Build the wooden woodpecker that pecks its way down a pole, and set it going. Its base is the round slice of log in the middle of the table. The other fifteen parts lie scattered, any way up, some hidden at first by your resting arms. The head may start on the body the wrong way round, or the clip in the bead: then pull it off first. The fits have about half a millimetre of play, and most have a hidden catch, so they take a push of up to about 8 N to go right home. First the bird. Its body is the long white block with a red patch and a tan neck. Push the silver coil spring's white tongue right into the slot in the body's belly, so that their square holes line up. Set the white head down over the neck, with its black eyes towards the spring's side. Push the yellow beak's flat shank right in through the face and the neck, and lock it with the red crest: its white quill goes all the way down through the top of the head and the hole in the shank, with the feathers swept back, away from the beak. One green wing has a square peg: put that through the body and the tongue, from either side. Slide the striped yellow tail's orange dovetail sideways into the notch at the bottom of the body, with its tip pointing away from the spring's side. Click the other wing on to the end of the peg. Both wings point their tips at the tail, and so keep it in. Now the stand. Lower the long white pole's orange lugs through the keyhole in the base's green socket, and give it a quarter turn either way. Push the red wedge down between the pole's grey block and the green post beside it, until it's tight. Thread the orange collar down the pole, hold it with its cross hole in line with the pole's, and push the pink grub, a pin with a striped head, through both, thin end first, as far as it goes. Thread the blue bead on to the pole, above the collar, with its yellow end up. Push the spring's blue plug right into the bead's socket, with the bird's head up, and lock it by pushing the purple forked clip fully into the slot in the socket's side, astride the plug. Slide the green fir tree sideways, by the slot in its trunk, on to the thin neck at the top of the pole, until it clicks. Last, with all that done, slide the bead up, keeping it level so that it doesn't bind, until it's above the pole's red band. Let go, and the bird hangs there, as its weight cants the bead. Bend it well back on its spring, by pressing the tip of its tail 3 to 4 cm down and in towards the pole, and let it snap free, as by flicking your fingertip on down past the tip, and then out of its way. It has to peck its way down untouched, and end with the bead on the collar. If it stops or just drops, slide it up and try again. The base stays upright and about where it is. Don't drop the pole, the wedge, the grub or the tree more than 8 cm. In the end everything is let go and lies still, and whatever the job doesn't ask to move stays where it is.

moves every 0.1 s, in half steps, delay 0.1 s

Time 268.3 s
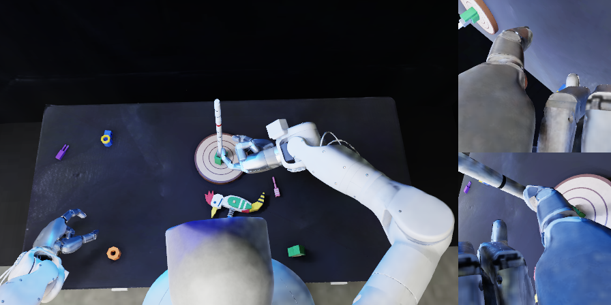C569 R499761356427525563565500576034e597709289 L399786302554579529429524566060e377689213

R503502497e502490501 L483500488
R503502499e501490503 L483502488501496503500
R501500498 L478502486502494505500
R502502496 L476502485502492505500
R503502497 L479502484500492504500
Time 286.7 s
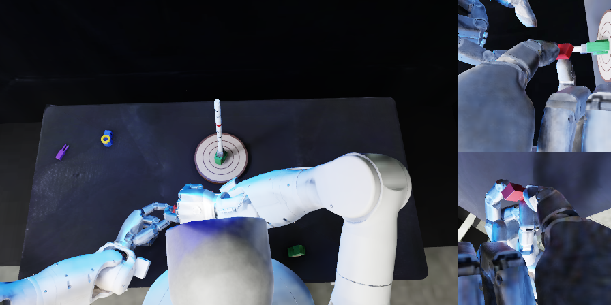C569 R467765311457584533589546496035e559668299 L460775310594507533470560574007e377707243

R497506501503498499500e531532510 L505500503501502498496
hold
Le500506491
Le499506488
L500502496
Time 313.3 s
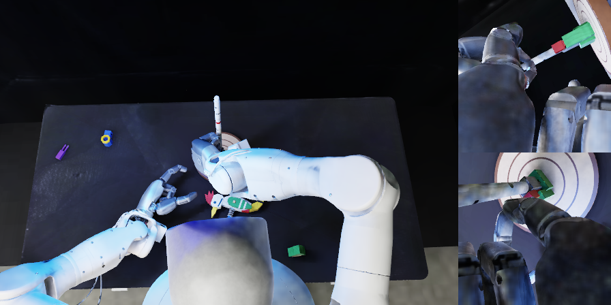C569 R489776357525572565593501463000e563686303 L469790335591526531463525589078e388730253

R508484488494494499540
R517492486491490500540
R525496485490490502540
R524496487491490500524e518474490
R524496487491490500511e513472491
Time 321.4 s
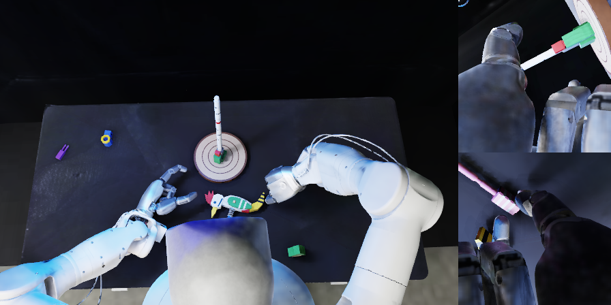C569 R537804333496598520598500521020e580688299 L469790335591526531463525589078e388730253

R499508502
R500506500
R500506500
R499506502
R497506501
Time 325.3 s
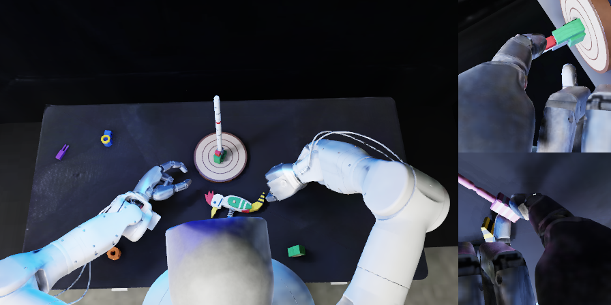C569 R537799333495598521598500521010e581684298 L467786341589541520463537585031e386723257

L492488516490502508500
L491486520487504509500
L491484524485504509500
L493488521488504508500
L495488520488504508500
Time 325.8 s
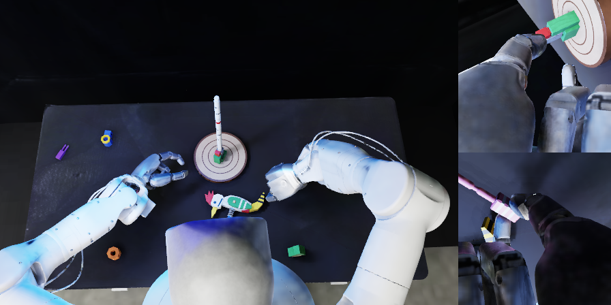C569 R537799333495598521598500521010e581684298 L465783346586550512463545581031e385719260

L495488520485504509500
L495486520485504509500
L495490515488504508500
L498492514487504509500
L500492515484504510500
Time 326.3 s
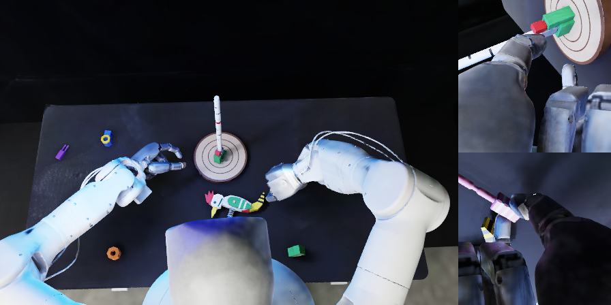C569 R537799333495598521598500521010e581684298 L463780351581558501462552576031e387716264

L500492515485504509500
L499494513489502506500
L504496511485504509500
L507500510481506513500e521476540
L507500508484506510500e520472538
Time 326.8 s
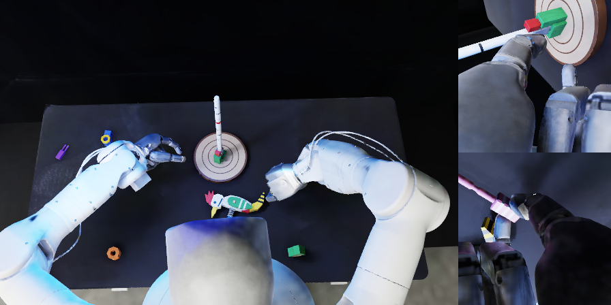C569 R537799333495598521598500521010e581684298 L463780354576564489459560569031e390715270

L506500505491502505500
L507504499497500503500
L505506498
L505506498497502501500e505480513
L505506498e508476517
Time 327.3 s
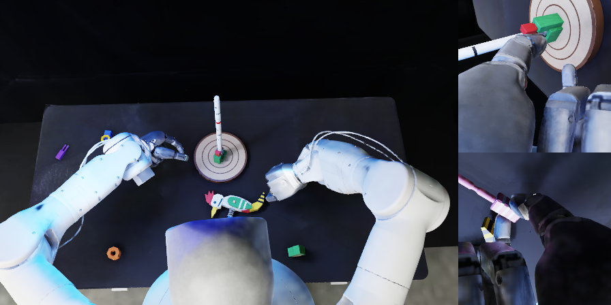C569 R537799333495598521598500521010e581684298 L465781355573567483458562566031e393712275

L505500503499500502500
L504504500
L504504500
L504504500497500501500e508482512
L505504498e510476516
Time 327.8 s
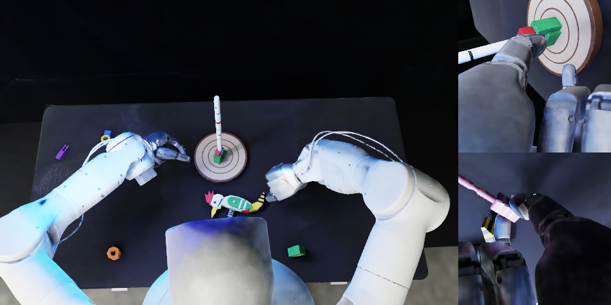C569 R537799333495598521598500521010e581684298 L466782354572567482458563565031e395709278

L506502501499502502500
L506504501
L504504500
Le505486509
Le504486506
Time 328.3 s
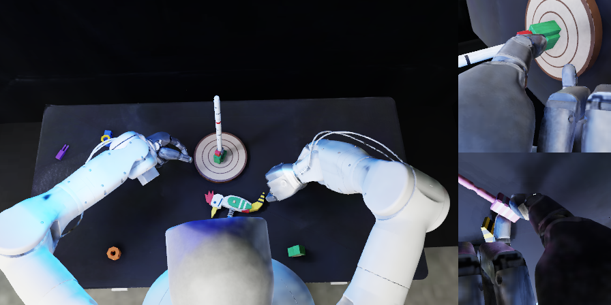C569 R537799333495598521598500521010e581684298 L467783354571568480458563565031e396706280

L501496503
hold
hold
hold
hold
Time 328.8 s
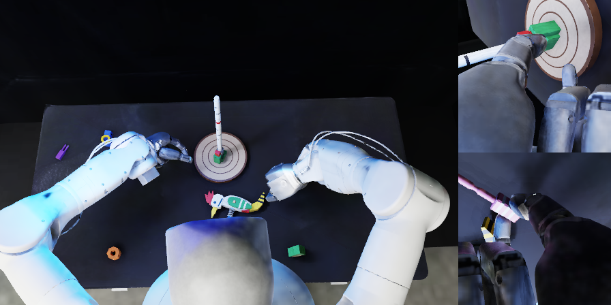C569 R537799333495598521598500521010e581684298 L467783354571568480458563565031e396704281

hold
R500488500
R498476499
R499480502
R502492501
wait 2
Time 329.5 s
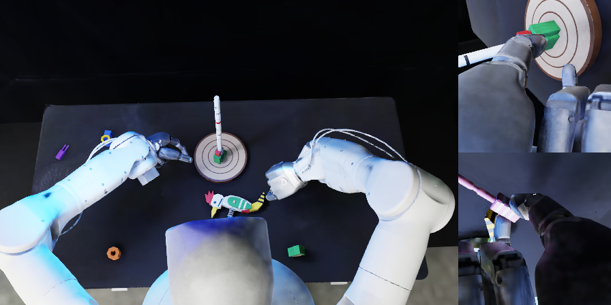C569 R536795333495598521598500521010e582682297 L467783354571568480458563565031e396704281

hold
R489496506498506504493e503504499
R460482519495522515493e510510498
R433464535491538529493e520518496
R425448547487548538493e526522492
R433440551484550539493e526522492
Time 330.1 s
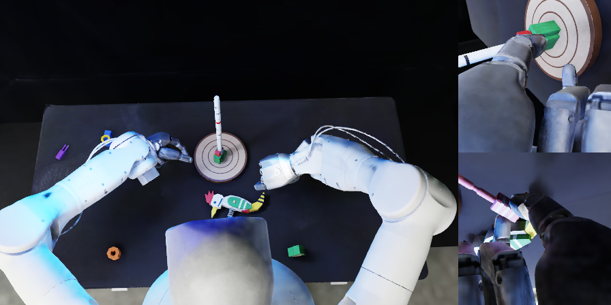C569 R526789339483597518599517499010e584684297 L467783354571568480458563565031e396704281

R449444545485542533493e521518492
R471464529490524522493e513512495
R492486512496508509493e505506498
hold
hold
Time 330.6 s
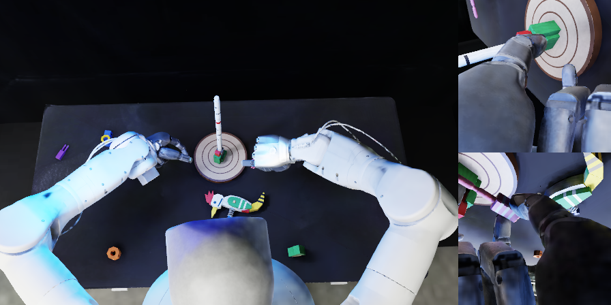C569 R517779347468593515589535473010e588688295 L467783354571568480458563565031e396704281

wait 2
R495500497e497500501
R485498495496504505493e497504501
R468494492489510510493e497508503
R456492486484514517493e494512504
R446490484479516521493e493516506
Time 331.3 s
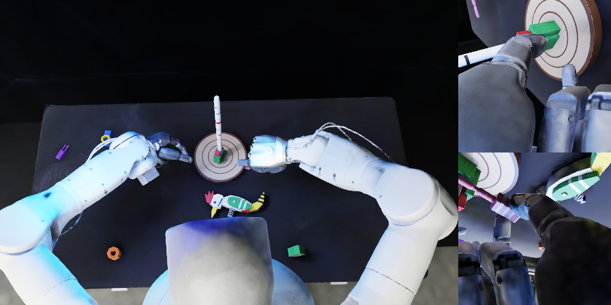C569 R512778345463592511586539466010e588689296 L467783354571568480458563565031e396704281

R436488482476518524493e491520505
R430486479470522526493e490524507
R429482478467524529493e491524505
R429480476462526529493e491526505
R429480478458526529493e489528504
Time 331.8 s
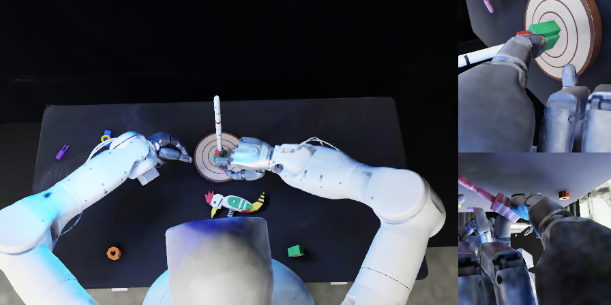C569 R493774340441581497565545438010e585695297 L467783354571568480458563565031e396704281

R431480477454526527493e487532505
R434482476451528526493e489532504
R439484479448528527493e488532503
R444486479448524527493e486532502
R449488477448522522493e488532501
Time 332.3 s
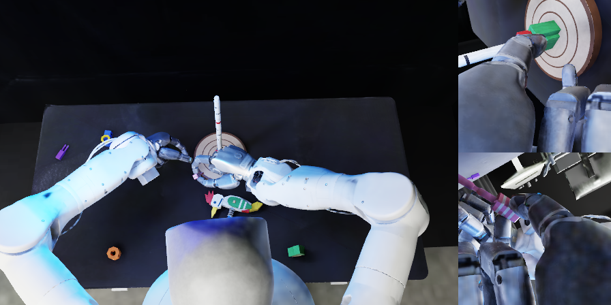C569 R475768334419557483534522409010e582703298 L467783354571568480458563565031e396704281

R454490476449522520493e489532499
R457494478450520519493e489530499
R462496478450516517493e490528498
R467496476455514517493e490526498
R472498479461512513493e492522498
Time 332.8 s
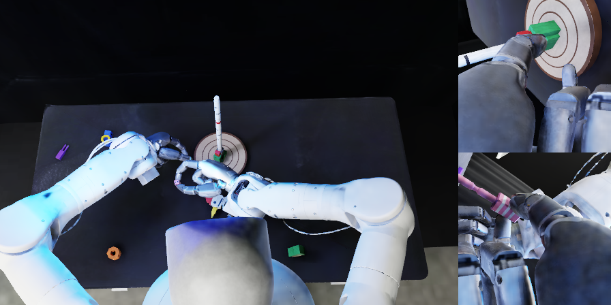C569 R464766328407531479516480403010e580711298 L467783354571568480458563565031e396704281

R478500481465508510493e493518497
R482500483472506509493e495516497
R486500487480504506493e496512498
R493500492488502501493e498506499
R497500497e500502500
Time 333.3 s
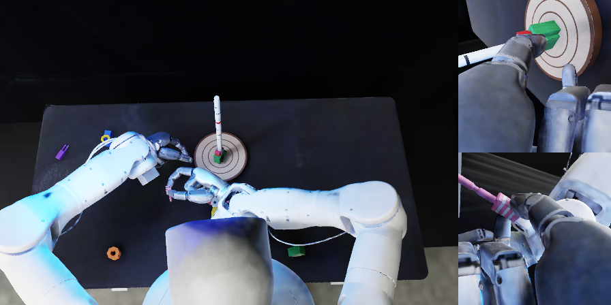C569 R459765324404517479512457411010e578716297 L467783354571568480458563565031e396704281

hold
hold
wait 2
R499502502497502501493e500504500
R498502504492504503493e499506497
R497504507485508504493e499510497
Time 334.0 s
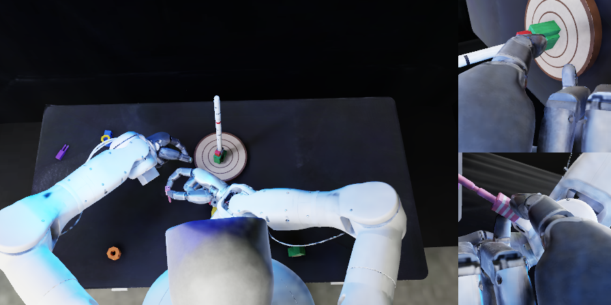C569 R459765324403516480511454412010e578716297 L467783354571568480458563565031e396704281

R496506509476512504493e497514497
R495508511469516506493e498516495
R494510513463518509493e496522494
R493516510456520510493e494524493
R492520507451522511493e493526490
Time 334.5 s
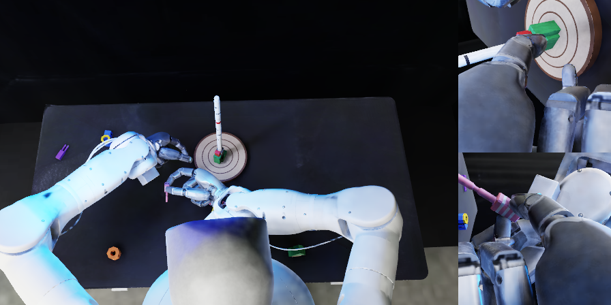C569 R457768328401506490503432427010e577721296 L467783354571568480458563565031e396704281

R493522506447522511493e494530489
R493524501443522514493e495530487
R493526497441522515493e495530487
R491526491438520515493e494530484
R489526486435518516493e494532484
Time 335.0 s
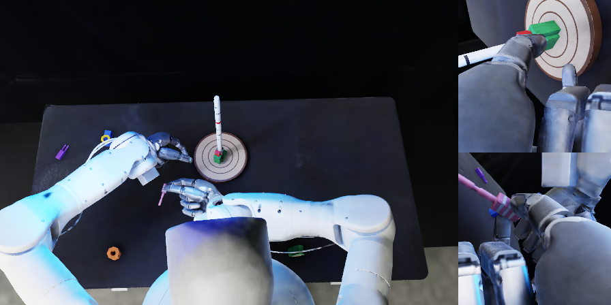C569 R456774328401494512502404473010e576728292 L467783354571568480458563565031e396704281

R489524482434518518493e495532482
R487518476436518519493e495530482
R486514474436516519493e495528482
R486510474439514518493e495528482
R486506474443512518493e495526482
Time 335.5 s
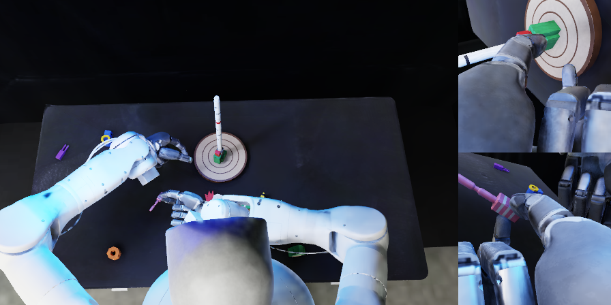C569 R452779323406491533520407531010e574736288 L467783354571568480458563565031e396704281

R485502475447510520493e495524482
R486500478451510520493e497522483
R489496482458510516493e496518485
R490494484463508514493e497516488
R491494487470506513493e498512490
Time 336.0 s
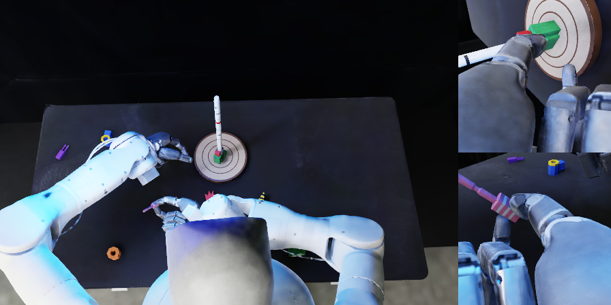C569 R449779317411494546538435566010e573742284 L467783354571568480458563565031e396704281

R495496491481504509493e499508493
R497496497489502506493e500506496
Re499502497
hold
hold
